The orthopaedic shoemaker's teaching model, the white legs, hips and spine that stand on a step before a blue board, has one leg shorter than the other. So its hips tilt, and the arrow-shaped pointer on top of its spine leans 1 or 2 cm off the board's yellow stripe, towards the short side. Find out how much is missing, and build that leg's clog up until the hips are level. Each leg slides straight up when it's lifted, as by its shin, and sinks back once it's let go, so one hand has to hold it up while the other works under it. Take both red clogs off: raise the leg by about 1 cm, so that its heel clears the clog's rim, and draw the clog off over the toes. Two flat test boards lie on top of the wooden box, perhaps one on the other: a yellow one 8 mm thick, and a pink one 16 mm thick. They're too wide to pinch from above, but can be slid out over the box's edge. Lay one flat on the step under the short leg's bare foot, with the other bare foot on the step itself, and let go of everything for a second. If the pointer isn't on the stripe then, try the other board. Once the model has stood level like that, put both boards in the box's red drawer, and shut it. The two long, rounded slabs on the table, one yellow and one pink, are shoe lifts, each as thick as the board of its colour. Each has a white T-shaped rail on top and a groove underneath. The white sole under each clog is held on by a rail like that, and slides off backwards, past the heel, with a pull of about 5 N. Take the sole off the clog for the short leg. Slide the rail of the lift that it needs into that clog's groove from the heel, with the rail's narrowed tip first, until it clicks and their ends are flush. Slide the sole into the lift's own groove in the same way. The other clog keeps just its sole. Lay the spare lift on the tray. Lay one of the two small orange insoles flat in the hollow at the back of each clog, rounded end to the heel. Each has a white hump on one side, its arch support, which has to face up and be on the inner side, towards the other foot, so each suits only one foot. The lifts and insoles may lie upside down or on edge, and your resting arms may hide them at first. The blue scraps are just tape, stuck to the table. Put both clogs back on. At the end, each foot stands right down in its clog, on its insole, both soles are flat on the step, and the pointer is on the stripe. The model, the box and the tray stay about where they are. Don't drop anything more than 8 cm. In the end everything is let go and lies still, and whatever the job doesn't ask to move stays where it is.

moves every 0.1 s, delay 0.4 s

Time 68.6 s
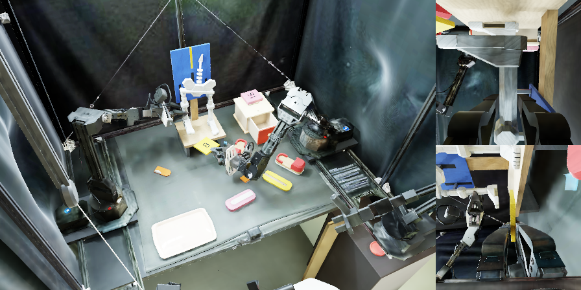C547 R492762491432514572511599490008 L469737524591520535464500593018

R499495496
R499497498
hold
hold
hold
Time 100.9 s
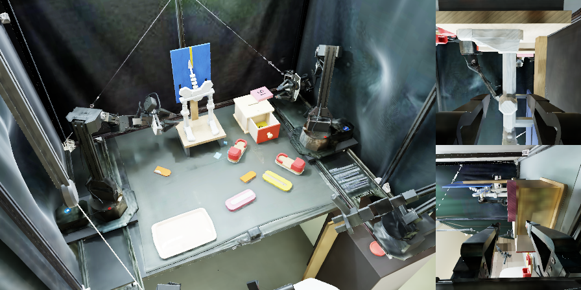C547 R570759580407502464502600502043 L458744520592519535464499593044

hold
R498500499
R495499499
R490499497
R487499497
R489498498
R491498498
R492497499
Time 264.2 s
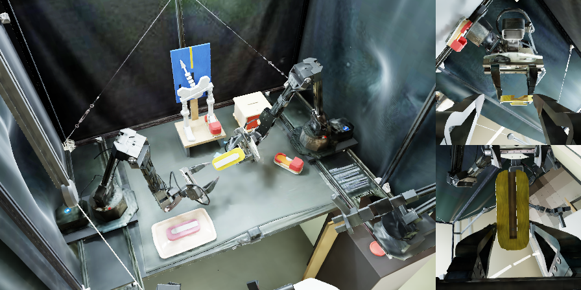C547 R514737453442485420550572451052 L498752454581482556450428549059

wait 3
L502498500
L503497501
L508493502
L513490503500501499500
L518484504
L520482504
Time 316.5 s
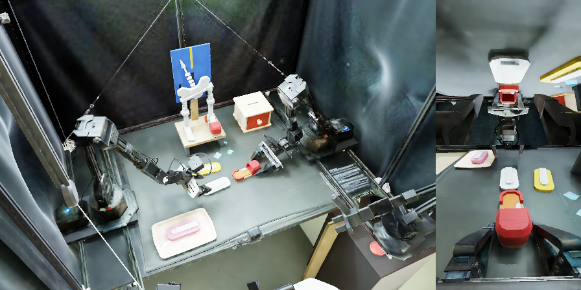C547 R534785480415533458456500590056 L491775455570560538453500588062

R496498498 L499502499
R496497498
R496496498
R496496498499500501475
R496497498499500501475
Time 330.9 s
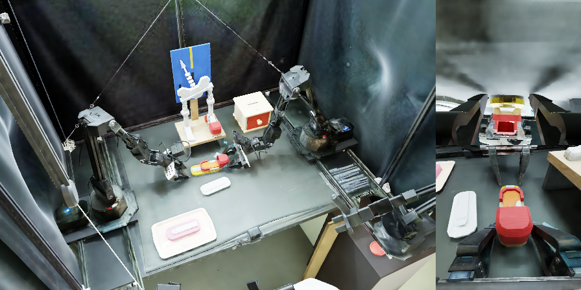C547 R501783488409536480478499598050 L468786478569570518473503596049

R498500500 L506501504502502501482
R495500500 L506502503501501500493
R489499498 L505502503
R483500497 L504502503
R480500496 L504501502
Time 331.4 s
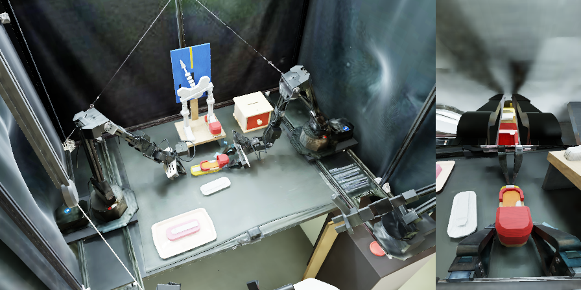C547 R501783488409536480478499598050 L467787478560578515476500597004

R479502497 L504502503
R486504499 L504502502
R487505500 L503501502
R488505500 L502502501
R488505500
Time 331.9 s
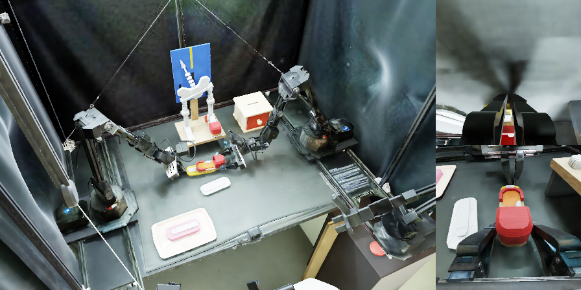C547 R495782486409535479477500597050 L467787479561578515476499597000

R489504500
R489504501
R489505500
R490505501
R492505501
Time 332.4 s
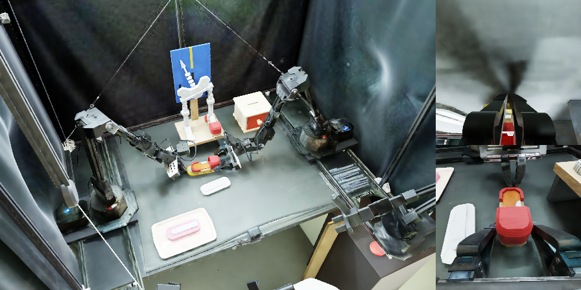C547 R491782485409535479477500597050 L468787479561578516476499597000

R492504501
R494504502
R496504502
R497504503
R497504503
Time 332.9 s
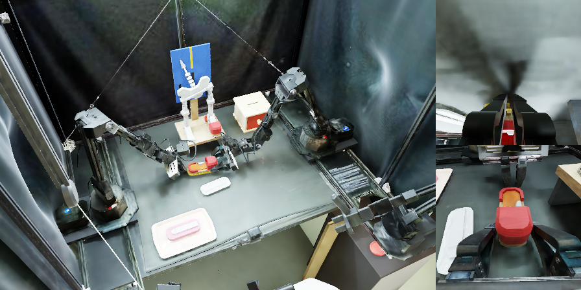C547 R488782484409535479477500597050 L468787479561578516476499597000

R497505502
R497504503
R498504503
R497503502
R498504502
R497504502
R497504502
R498504503
R499504502
R501503501
R503497502 L498498499
R506492502 L495493499
R512484502 L495487495500500499514
R517477502 L496480493500500496506
R527479500500498501490 L505481488499499492518
R537485497500496500490 L515485485499499489514
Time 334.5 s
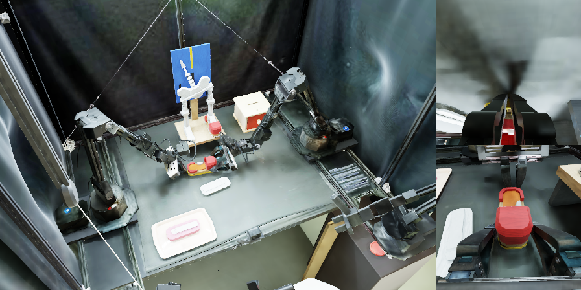C547 R487782484409536479477499597050 L468787479561578515476500597000

R535491495500495500490 L516491485499498490510
R536494491500494500490 L519493485499497490519
R539497489499493500490 L521494484500496491519
R542499487499493500490 L523495483499495491510
R543501486499492500490 L521499483499494493520
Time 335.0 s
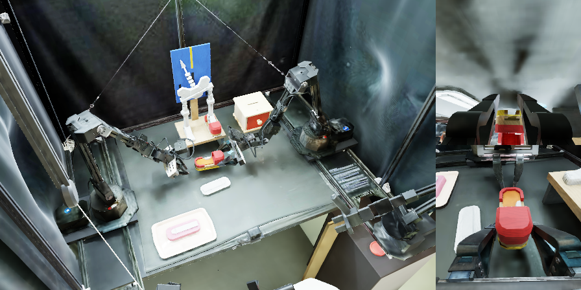C547 R497775485409536478476499597050 L470781475567572515476502597021

R543501487499492500490 L519500485500492495519
R542503488499492499490 L517501486501492496510
R540508489500492499490 L519501483501491497506
R535511490500492499490 L519500483502490498505
R524509493500495499490 L514500488500492499500
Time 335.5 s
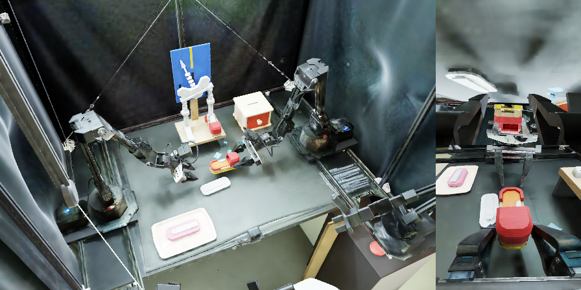C547 R513773481412535469467498594050 L480777468576562519473503596052

R515512497500497498490 L515499490500492500500
R509513498500498497490 L514499493500492501500
R506513499 L516498489500493500500
R505510500 L511499491499495500500
R505508500 L508501495499497500500
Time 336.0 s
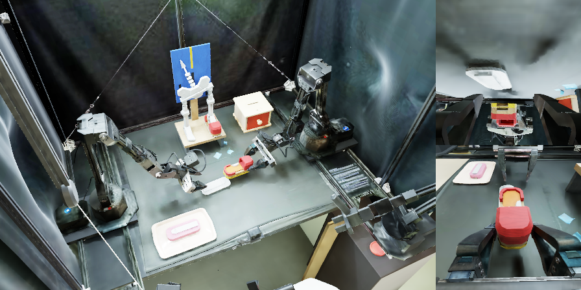C547 R526774476415534461457498591050 L488778461575560529463501593062

R505507500 L507503497500497500500
R504507500 L508504496
R504507500 L508504496
R505507500 L506504498
R504505500 L504506499
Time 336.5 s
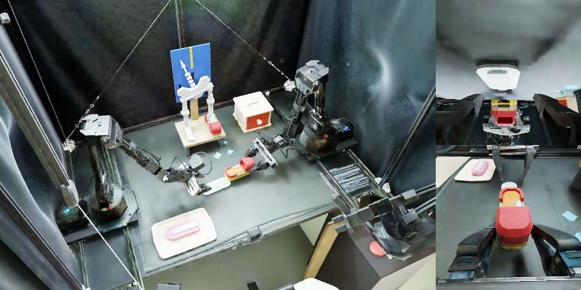C547 R526776475415534459456499590050 L491778458571561535456500590062

R503504500 L504503499
R502502500 L504501499
L504499500
L503499500
L504497499
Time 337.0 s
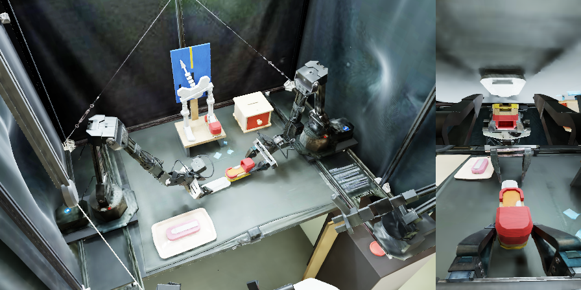C547 R527777475416536459456499590050 L492781457570561536454499589062

L503498499
L502498500
L503498500
hold
hold
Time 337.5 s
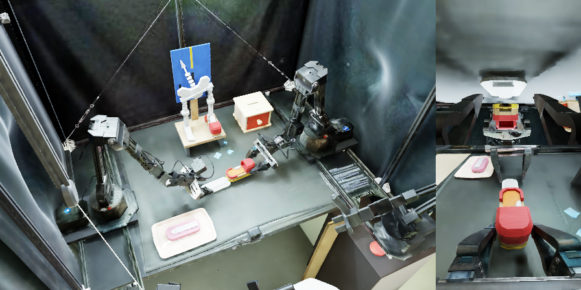C547 R527778475416536459456500590050 L493782457570561536455499589062

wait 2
L500503500
L499506500
L500506500
L499507500500499501500
L499508501
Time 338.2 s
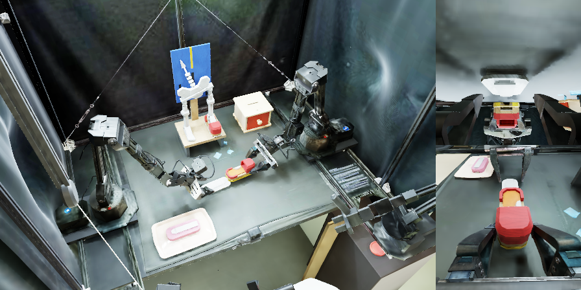C547 R527778475416536459456500590050 L494781457571561536455500589062

L500506500
L500505501
L500505500
L499505500
L500504500
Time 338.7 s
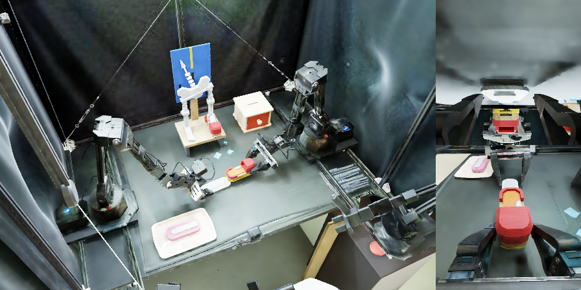C547 R527778475416536459456500590050 L493784457570561536454500589062

L499505500
L499506500
L499506500
L500500500
L500500500500500500500
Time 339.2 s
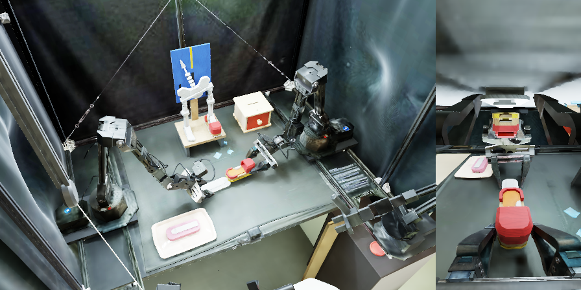C547 R527778475416536459456500590050 L494786457570561537454500589062

hold
hold
hold
L499500500500500500482
L499500500500500500482
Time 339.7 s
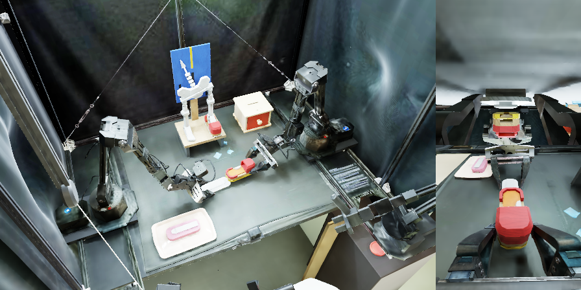C547 R527778475416536459456500590050 L494787457571560537454500589062

L499501500500500500490
L499500500500500500494
L498501500500500501494
L498501500500500501494
L498501500500500501504
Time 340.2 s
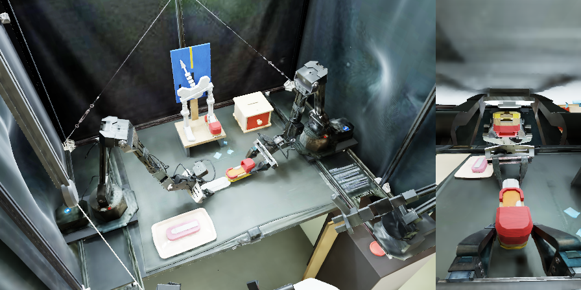C547 R527778475416536459456500590050 L495787457571560537454500589051

hold
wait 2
R498502500502500497490
R497506500504500494490
R495505499504500493490
R494502498503500496490
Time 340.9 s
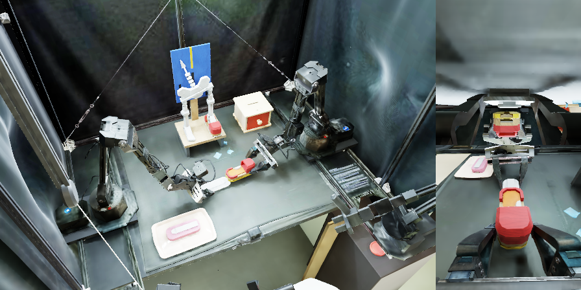C547 R527778475416536459456500590050 L495787457571560537454500589051

R496504500502500497490
R500500500500500500490
R500500500
hold
hold
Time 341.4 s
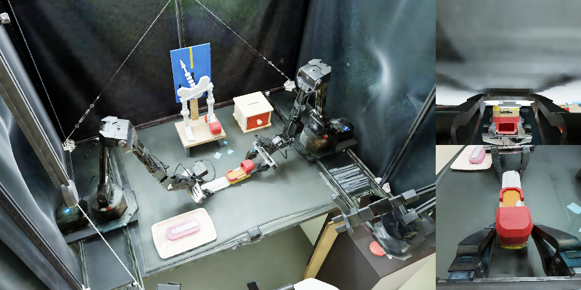C547 R528780475419544461456500590050 L494787457571560537454500589051

hold
R499501501501500499490
R499502501
R498502501501500498490
R497503502502500498490
R497504502502500498490
R497505502
R497505502
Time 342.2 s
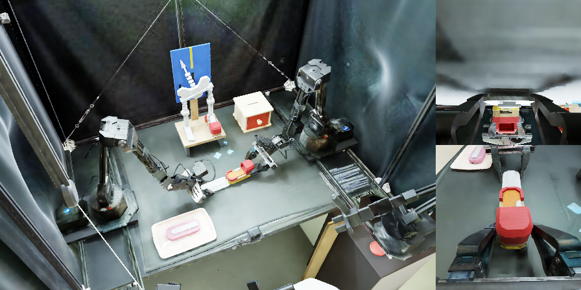C547 R527780475419544461456500590050 L494787457571560537454500589051

R496505501
R494505500
R493504500
R492503499
R492503498
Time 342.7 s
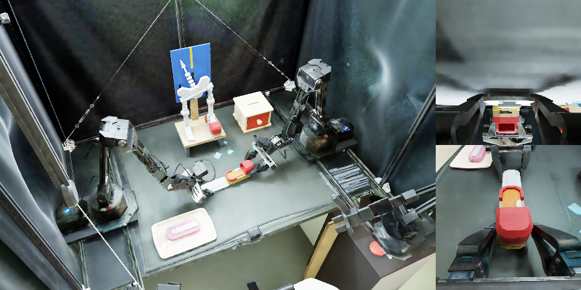C547 R527780475420545460455499589050 L494787457571560537454500589051

R493503499
R492503498
R491503498500501500490
R491502497
R492501497
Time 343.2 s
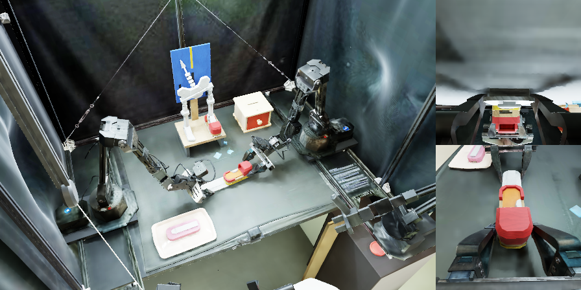C547 R525781474420545460455499589050 L494787457571560537454500589051

R491501496500500501490
R492501497
R494501497
R493500498
R495500498
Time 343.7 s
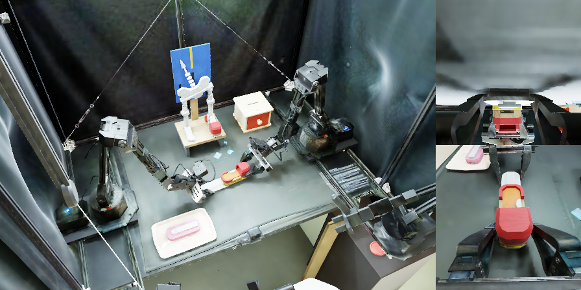C547 R522782473420545461456499590050 L494787457571560537454500589051

R496500499
R497500500
R496500500
R497500500
R498501500
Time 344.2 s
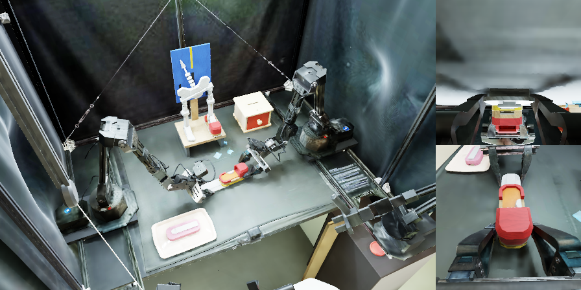C547 R521782472420545461456499590050 L494787457571560537454500589051

hold
hold
hold
hold
hold
hold
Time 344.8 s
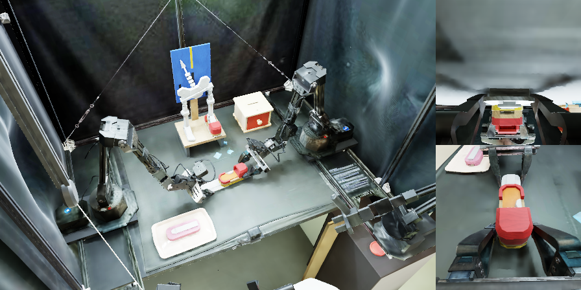C547 R520782472420545461456499590050 L494787457571560537454500589051

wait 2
R497500499
R494500498
R488500494500501499490
R483500491500502498490 L499501500
R479500489501502498490
R479500488501501498490 L499501499
R484500491
R488500494500501498490
R494500496
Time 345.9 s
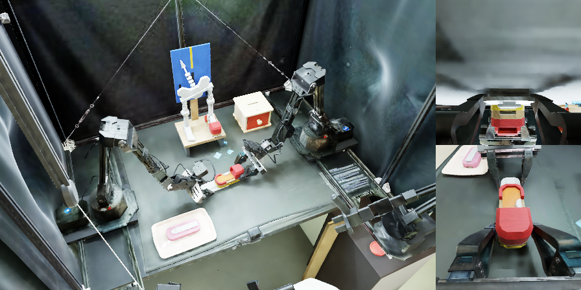C547 R515782470420546462456499590050 L494787457571560537454500589051

R498500498
hold
hold
hold
hold
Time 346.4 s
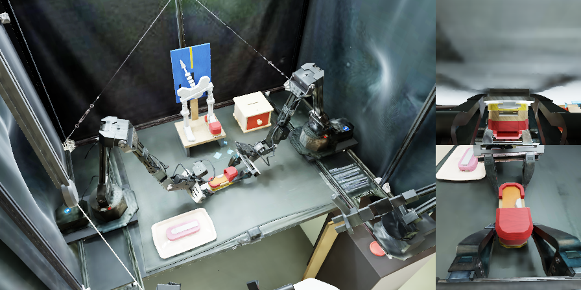C547 R509782467420548463457499590050 L494787457571560537454500589051

hold
L500501499500500500514
L501500499500500500509
L500500500500500500505
hold
hold
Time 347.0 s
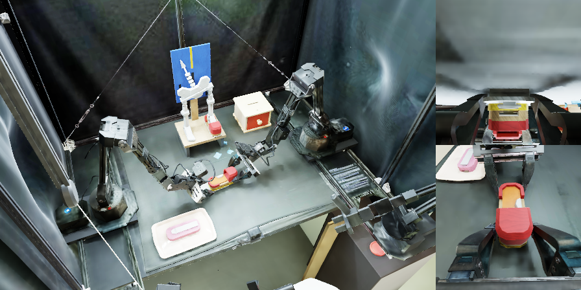C547 R509782467420548463458499591050 L494787457571560537454500589052

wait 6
L496499498
L492499496
L482497492
L475496487
L474495485498501504500
L476495487496501508500
L481495490493501512488
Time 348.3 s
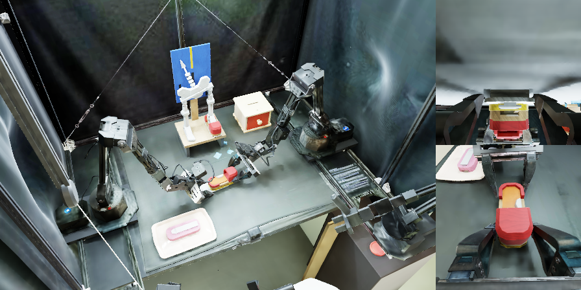C547 R509782467420548463458499591050 L492787457571560537454499589060

L485496493492501514488
L491497496492500511475
L497498498493499507480
L501499501495498503468
L503501502497498500477
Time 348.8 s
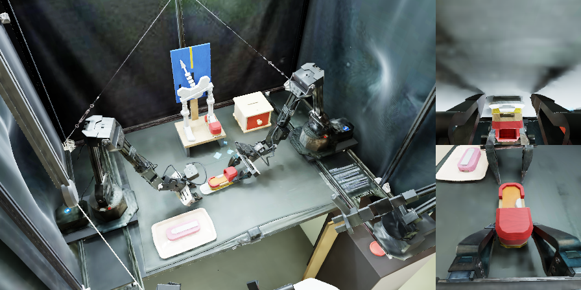C547 R509782467420548463458499591050 L481787452563571533456497590052

R497499499 L504500503499498499482
R495500498 L503501503500499500494
R490500495 L503501504
R486500493 L502501503
R482499491 L502501503
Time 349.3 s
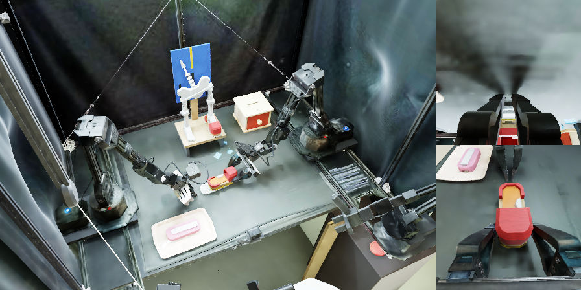C547 R509782467420548463458499591050 L479787450556578527457499590003

R482499491 L502501503
R487499494 L502501502
R488499496 L502501503
R488500496 L502501503
R488499496 L502501503
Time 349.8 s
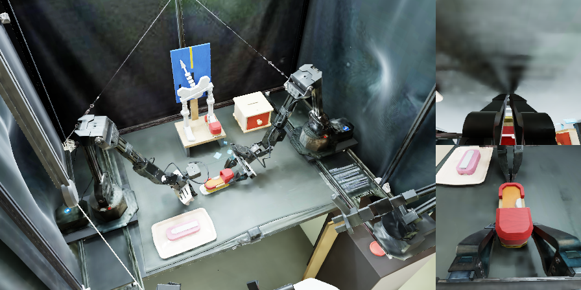C547 R505782464420548463457499590050 L479787450556578527457499590000

R489499497 L502501502
R489499497 L502500502
R490499497 L501501502
R492499498 L501501502
R492499499 L502501503
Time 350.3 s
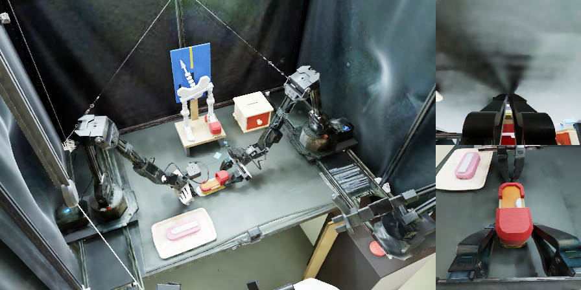C547 R500782462421548463457499590050 L479787450556578528457499590000

R492499499 L502501503
R494499499 L502501502
R496499500 L501501503
R495499500 L501501502
R496499500 L501501502
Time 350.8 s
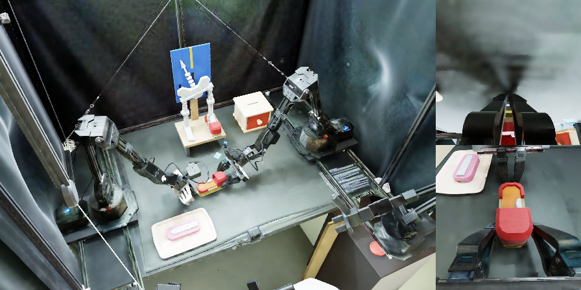C547 R497782461421548463457499590050 L479787450556578528457499590000

R496499500 L501501502
R496499500 L502501502
R495499501 L502501503
R496499500 L502501503
R497499501 L502501502
R499500501 L501501503
R501497503 L499497501
R504495504 L497492499
R505488504 L491481504502498498514
R505480504 L486471508503496496506
R502480503 L485468518505494494505
R499478500 L487469525507492493500
R498479500499500503490 L488472531508491493500
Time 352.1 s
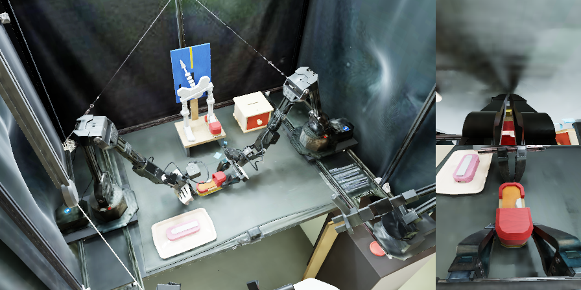C547 R498782461421549463457499590050 L478786451555579528457498590002

R497482499499500503490 L488472533509492492506
R497484499499500503490 L488472533510493492506
R497486499498500504490 L489471534510493492500
R497485498498500504490 L493479524507495495500
R496485499498500504490 L493479524507495494507
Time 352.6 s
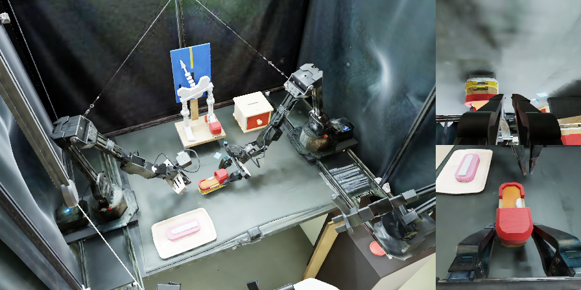C547 R500779462422551464458499591050 L473774459559570540449493586008

R497486498498500504490 L494475527509495493507
R498490499499500503490 L492471532510494492500
R499493499 L494479523507495494500
R496497502500502501490 L498478523507496493508
R494499503500503501490 L501474525508497491508
